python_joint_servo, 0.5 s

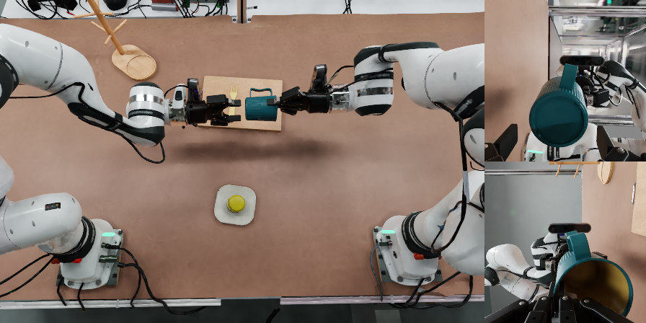R joints 60 12 -34 -142 115 100 -62, 383 -75 249, 0 100 -6, 0 -6 -100, 7. L joints 15 32 -51 -134 -113 125 79, 377 17 213, 3 -100 -1, 0 -1 100, 89. Camera -108 18 1029, 36 0 -93, -1 -100 0
right.servo_j([1.051, 0.210, -0.588, -2.476, 2.010, 1.741, -1.087])
right.gripper.move(0.007)
left.servo_j([0.267, 0.560, -0.893, -2.342, -1.976, 2.175, 1.376])
left.gripper.move(0.089)

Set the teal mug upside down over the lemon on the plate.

right.gripper.move(0.000)
left.servo_j([0.159, 0.622, -0.878, -2.238, -2.038, 2.251, 1.392])
